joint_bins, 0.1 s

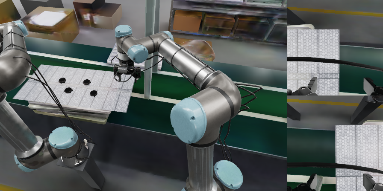R joints 134 -68 70 -92 -90 40, 375 158 283, 0 0 -100, -6 100 0, 87. L joints 133 -79 84 -95 -90 39, 321 872 281, 0 0 -100, -7 100 0, 87. Camera -295 -83 978, 64 14 -76, 22 -98 0

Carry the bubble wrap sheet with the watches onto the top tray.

done
